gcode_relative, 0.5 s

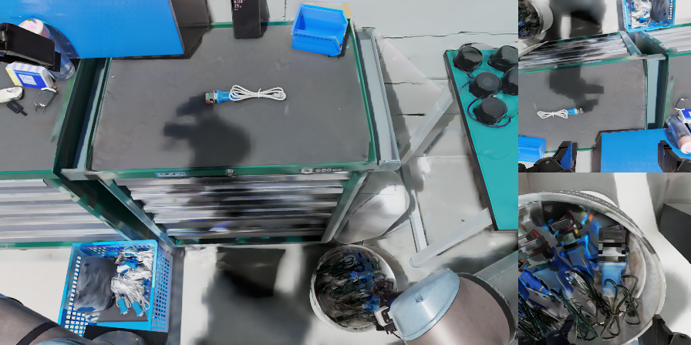R 216 -283 -487, 0 50 -87, -100 0 0, 78. L 374 353 417, 48 -2 -88, 3 100 -1, 88. Camera 77 13 751, 43 7 -90, 9 -100 -4

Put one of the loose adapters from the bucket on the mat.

T1 G91 G1 X0.9 Y10.2 Z-17.0 A0.0 B0.0 C0.0 S32.5
